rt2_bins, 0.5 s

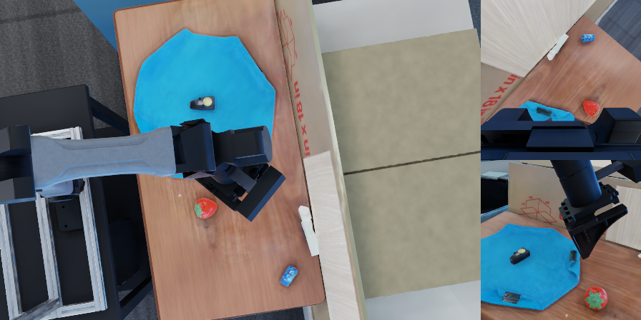R 326 -35 76, 25 -31 -92, -75 -67 2, 48. Camera 347 -86 1052, 1 7 -100, 99 -16 0

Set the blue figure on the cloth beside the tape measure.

0 139 90 128 154 144 62 93
